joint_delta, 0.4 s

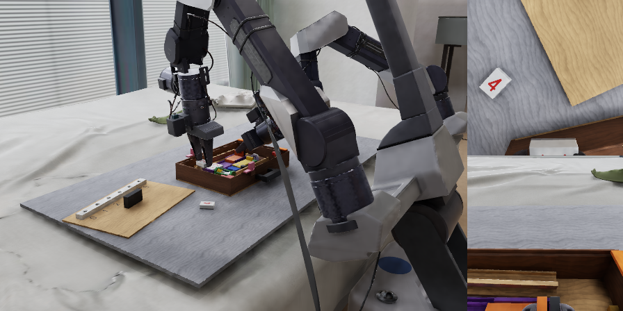R joints 50 136 -61 -58 -52 14, 381 -26 63, 79 -4 -61, -5 -100 0, 16. L joints -21 110 -75 30 1 -93, 341 193 105, -3 -13 -99, 96 -27 0, 29. Camera -256 941 436, 54 -78 -32, -82 -57 0

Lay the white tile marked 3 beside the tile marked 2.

R500500500500500500484 L417584335581539382471
